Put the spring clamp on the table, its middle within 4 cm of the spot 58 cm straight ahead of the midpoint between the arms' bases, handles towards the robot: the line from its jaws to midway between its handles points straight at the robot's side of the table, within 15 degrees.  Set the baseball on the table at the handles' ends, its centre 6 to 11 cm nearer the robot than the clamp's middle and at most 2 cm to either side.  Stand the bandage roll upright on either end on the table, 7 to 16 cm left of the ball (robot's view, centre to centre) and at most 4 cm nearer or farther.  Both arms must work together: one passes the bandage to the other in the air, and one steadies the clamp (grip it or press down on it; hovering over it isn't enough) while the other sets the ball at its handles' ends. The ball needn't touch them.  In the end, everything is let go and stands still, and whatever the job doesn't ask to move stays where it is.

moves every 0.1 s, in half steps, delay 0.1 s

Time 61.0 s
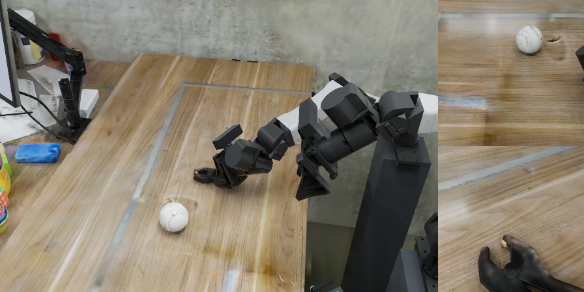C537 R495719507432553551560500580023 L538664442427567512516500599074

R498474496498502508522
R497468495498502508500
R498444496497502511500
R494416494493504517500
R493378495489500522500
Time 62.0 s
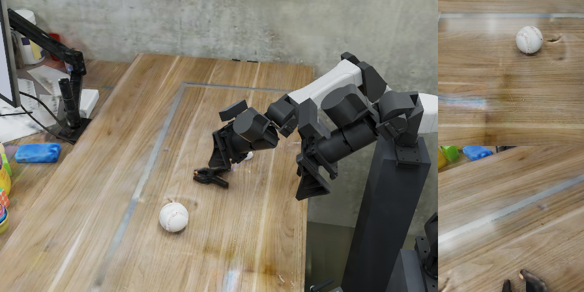C537 R493697507421547540552515584048 L538664442427567512516500599074

R543486550519412472505 L495502516501524506500
R547498540521402472505 L495504523499536507500
R548488529522394477500 L497510529502546508500
R547474520520390482500 L500518534501554506500
R546464518519390490500 L502524538501558506500
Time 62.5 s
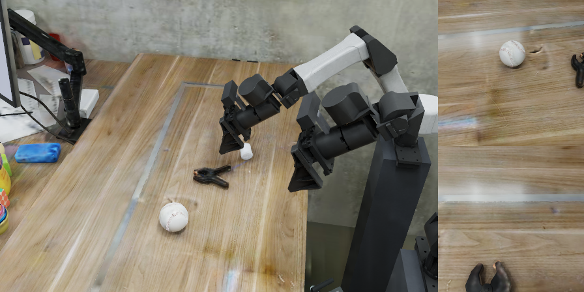C537 R498698522421561505507501600052 L535661445425561525532500595074

R549464519520388491500 L504532541503562505500
R550470521521388493505 L502536542504564503500
R545468521522388499505 L501542543505564502500
R528452521519388510500 L499542544505564502500
R517448523518386517500 L499532544507564505500
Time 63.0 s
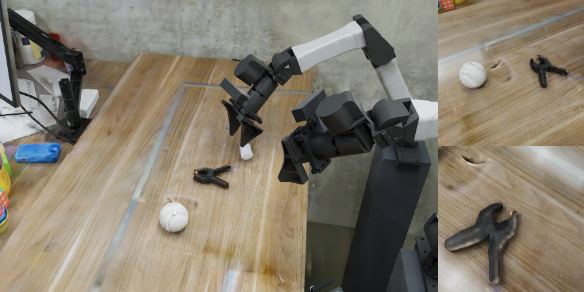C537 R509699532443576468447496585057 L533661452434555552563501578074

R514464526519386519500 L496524543510564506500
R514486529519388519500 L493514542511564508500
R509504529519394519505 L492504541513564511500
R503508530517400523505 L492500541514564513500
R489520522512420523500 L491500537514558513500
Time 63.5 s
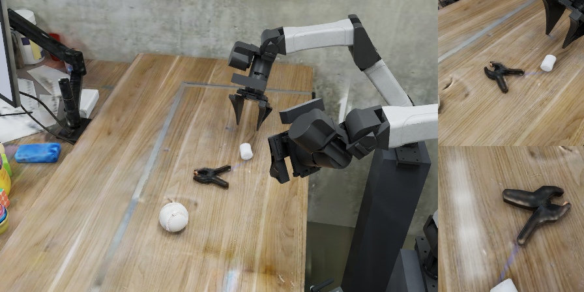C537 R518695541476581447406494534060 L533665459459550576587498549074

R481532515509438520500 L487500534515554515500
R478546505504460511500 L488500525514542513500
R482556501502476504500 L487500518511532512500
R486546499500488500500 L490500510508520511500
R492530498500494500500 L490502503505512509500
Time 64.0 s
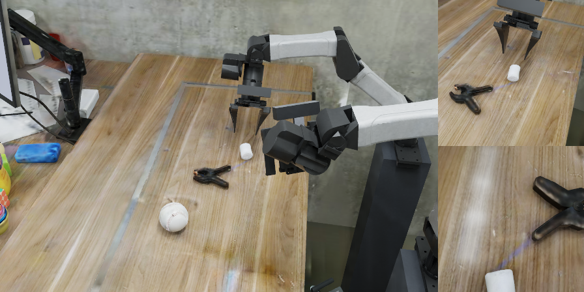C537 R516704544489582444401490504062 L532665465480543588597499523074

R495510498 L494506501504506503500
R495498498 L495508498
R495496498 L495512498
R495496498 L494512497
R495496498 L494512497
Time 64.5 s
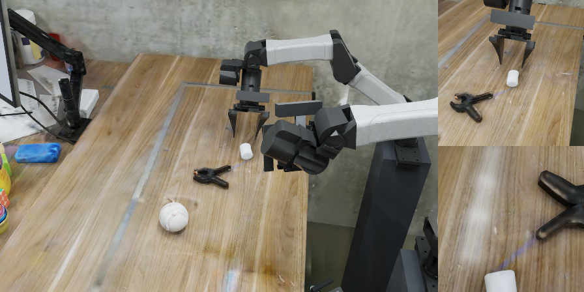C537 R515707544491582444400491502062 L531664466482541589598503519074

R495496498 L494512497
R495496498 L495514496
R495496498 L495514496
R495496498 L495514496
R495496498 L495514496
R495496498 L495514496
R497498499 L495514496
L496512497
L499506498
